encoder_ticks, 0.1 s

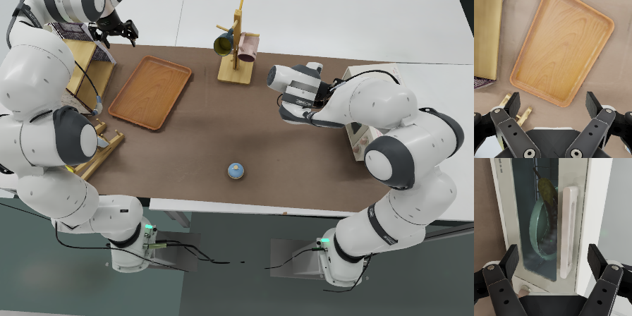R joints 9 11 20 -118 -59 90 44, 522 -380 182, 14 -87 -47, 8 -46 88, 80. L joints 0 0 -3 -98 0 105 -6, 592 459 318, 9 0 -100, 15 -99 1, 88. Camera -153 8 1077, 40 1 -92, 6 -100 2
2150,2169,2276,704,1378,3072,2551,80,2047,2049,2016,931,2045,3240,1983,88

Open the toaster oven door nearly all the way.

2146,2166,2273,697,1375,3080,2551,80,2047,2049,2016,931,2045,3240,1983,88
